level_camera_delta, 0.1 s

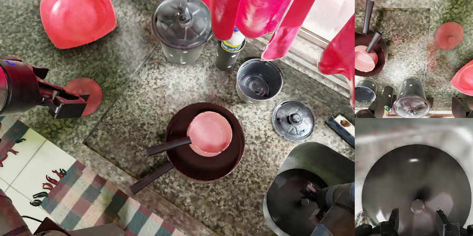R 423 1013 27, 0 100 0, -73 0 68, 52. L -200 519 214, 25 89 38, -84 0 55, 88. Camera 1108, 0 96 29, 100 0 0

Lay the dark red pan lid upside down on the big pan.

R500502500500500500499
